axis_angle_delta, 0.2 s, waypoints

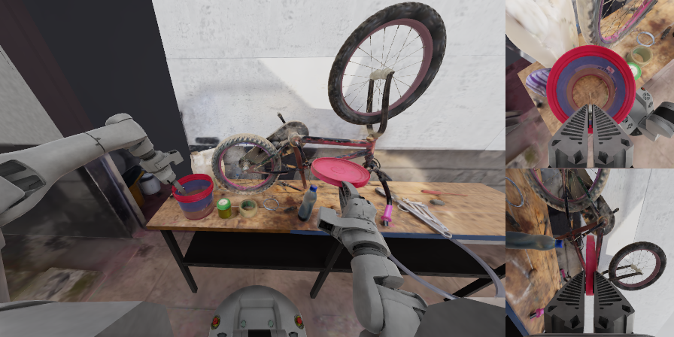R 284 -298 318, 95 -33 0, 0 0 100, 19. L 447 378 166, 24 -19 -95, -64 -77 0, 7. Base. Camera -112 25 627, 86 0 -51, 0 -100 0

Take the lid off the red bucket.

right position: -0.2 -1.9 0.1; rotation: 0.05 0.16 -0.99 3.4; gripper: 0.0
left position: -0.3 -0.3 -0.7; rotation: -0.38 0.84 -0.39 0.5; gripper: 0.0
base: 0.0 0.0 0.0
